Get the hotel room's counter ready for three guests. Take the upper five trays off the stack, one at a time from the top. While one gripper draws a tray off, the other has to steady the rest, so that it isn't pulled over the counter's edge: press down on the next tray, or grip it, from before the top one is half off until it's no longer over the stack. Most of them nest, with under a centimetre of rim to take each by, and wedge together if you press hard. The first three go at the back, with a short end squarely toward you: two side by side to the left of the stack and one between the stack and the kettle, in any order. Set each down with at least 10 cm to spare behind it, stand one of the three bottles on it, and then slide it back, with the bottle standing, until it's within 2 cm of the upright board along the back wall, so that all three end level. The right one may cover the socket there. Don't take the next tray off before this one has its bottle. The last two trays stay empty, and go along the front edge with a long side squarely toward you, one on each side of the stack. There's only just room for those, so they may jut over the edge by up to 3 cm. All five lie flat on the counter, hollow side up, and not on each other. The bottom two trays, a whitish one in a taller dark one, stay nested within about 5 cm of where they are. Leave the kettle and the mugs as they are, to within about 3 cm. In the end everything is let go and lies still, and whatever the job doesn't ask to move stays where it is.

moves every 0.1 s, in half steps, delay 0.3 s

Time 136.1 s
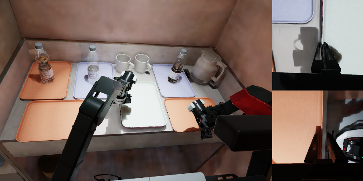C545 R606678367532589533513530406017 L500673395498588547599494515002

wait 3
R494488495 L500500500500500500516
R491476491 L500500500500500500516
R483454486 L501488492500500500512
R477438486 L501476486
R484416482506498503533 L500452476
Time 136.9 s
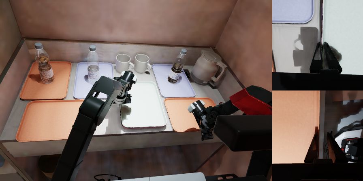C545 R607678364534589530514527405017 L500673395498588547599494515016

R494404479508498503533 L497436468
R504400482508500505520 L486420456500500500532
R508406483508500505500 L475412451500500500532
R507428489508500505500 L472426457500498500519
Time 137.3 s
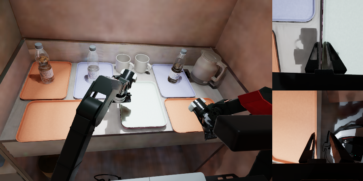C545 R605666359535589529514525404047 L500666391498588547599494515017

R505450494508500505500 L475446469
R502466496 L480464476
R502474496 L484474480
R502480498 L489482487
